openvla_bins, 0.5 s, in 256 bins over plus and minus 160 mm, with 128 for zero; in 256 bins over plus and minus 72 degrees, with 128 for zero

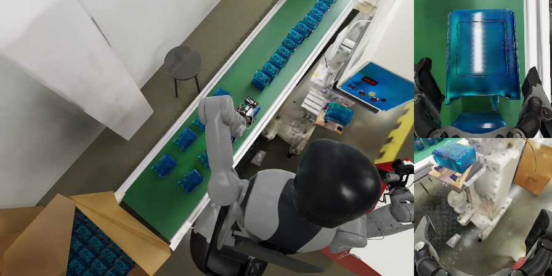R 836 104 1056, -6 -86 50, 100 -7 1, 121. L 235 -141 1285, 41 -37 84, 78 61 -12, 103. Camera 1290, 0 -24 -97

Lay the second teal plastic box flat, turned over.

128 128 128 128 128 128 255 126 133 139 136 136 126 132
